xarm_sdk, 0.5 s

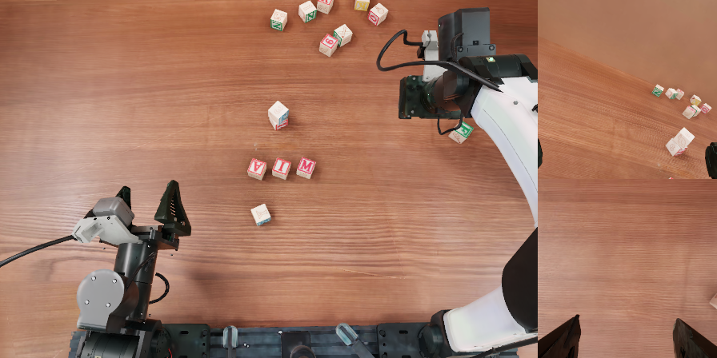R 415 -234 128, 37 -1 -93, -3 -100 0, 56. L 240 227 177, 99 -7 -9, -3 -92 39, 91. Camera 64 30 783, 30 1 -95, -1 -100 -2
right.set_servo_cartesian([415.1, -234.1, 128.1, -179.7, -22.0, -1.9])
right.set_gripper_position(519)
left.set_servo_cartesian([240.2, 227.5, 176.5, 102.6, -66.6, 74.3])
left.set_gripper_position(850)

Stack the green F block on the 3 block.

right.set_servo_cartesian([391.4, -353.3, 82.5, -179.9, -19.8, -39.5])
right.set_gripper_position(527)
left.set_servo_cartesian([240.1, 227.4, 176.8, 102.4, -66.6, 74.4])
